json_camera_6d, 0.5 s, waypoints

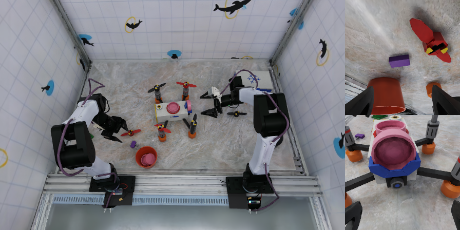R 151 -50 1006, -92 17 34, 3 -87 49, 91. L -233 97 952, 45 55 71, 40 -83 39, 59. Camera 950, -2 -49 -87
{"right": {"position": [0.151, -0.050, 1.006], "rotation": [-0.381, -0.463, -0.800, 0.026, -0.871, 0.491], "gripper": 0.091}, "left": {"position": [-0.233, 0.097, 0.952], "rotation": [-0.800, -0.102, 0.591, 0.395, -0.831, 0.391], "gripper": 0.059}}

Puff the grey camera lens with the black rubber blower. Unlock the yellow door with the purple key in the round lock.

{"right": {"position": [0.128, -0.046, 0.999], "rotation": [-0.292, -0.457, -0.840, -0.094, -0.861, 0.500], "gripper": 0.092}, "left": {"position": [-0.227, 0.109, 0.955], "rotation": [-0.821, 0.044, 0.569, 0.278, -0.840, 0.466], "gripper": 0.060}}
